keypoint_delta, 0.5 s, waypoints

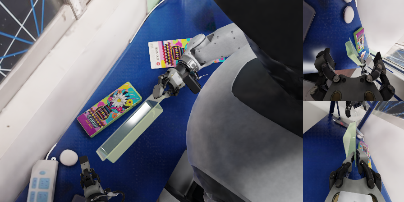R 18 856 307, -67 2 -74, -63 -54 56, 2. L -172 797 54, -30 71 64, -29 -71 64, 120. Camera 938, 0 95 33, 100 0 0

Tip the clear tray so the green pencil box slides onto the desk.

R510494491502507500513503488 L500501499498496504500503498
